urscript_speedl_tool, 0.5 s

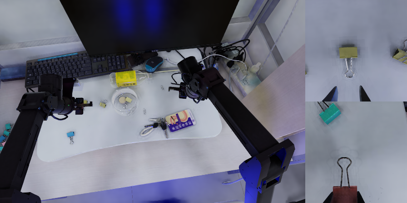R 146 695 339, 6 95 32, 99 -2 -12, 24. L -290 703 284, 9 94 33, 99 -10 0, 25. Camera 814, 0 92 40, 100 0 0

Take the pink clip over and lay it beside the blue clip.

speedl(in_tool([-0.028, -0.044, -0.054, 0.54, -0.02, 0.07]), a=5) # right
rq_move(204) # right
speedl(in_tool([-0.007, 0.078, -0.045, -0.50, 0.08, -0.15]), a=5) # left
rq_move(122) # left
